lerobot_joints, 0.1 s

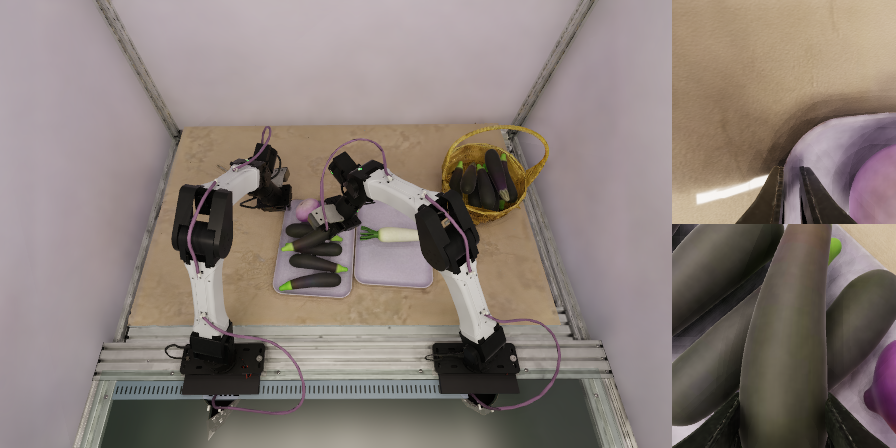R joints 37 131 106 -54 -31 -87, 333 54 60, -18 51 -84, 81 56 17, 39. L joints -11 122 87 -41 15 -9, 434 181 19, 17 -29 -94, -8 -96 28, 11. Camera -158 18 954, 49 1 -87, 0 -100 -1
{"right_j1.pos": 37.1, "right_j2.pos": 130.6, "right_j3.pos": 105.6, "right_j4.pos": -53.8, "right_j5.pos": -30.8, "right_j6.pos": -87.5, "right_grip.pos": 42, "left_j1.pos": -11.2, "left_j2.pos": 122.4, "left_j3.pos": 86.5, "left_j4.pos": -40.9, "left_j5.pos": 15.1, "left_j6.pos": -9.2, "left_grip.pos": 12}

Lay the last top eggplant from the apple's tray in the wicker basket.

{"right_j1.pos": 34.8, "right_j2.pos": 120.7, "right_j3.pos": 98.1, "right_j4.pos": -51.4, "right_j5.pos": -31.4, "right_j6.pos": -78.6, "right_grip.pos": 0, "left_j1.pos": -11.5, "left_j2.pos": 123.5, "left_j3.pos": 85.6, "left_j4.pos": -41.5, "left_j5.pos": 13.1, "left_j6.pos": -9.0, "left_grip.pos": 0}
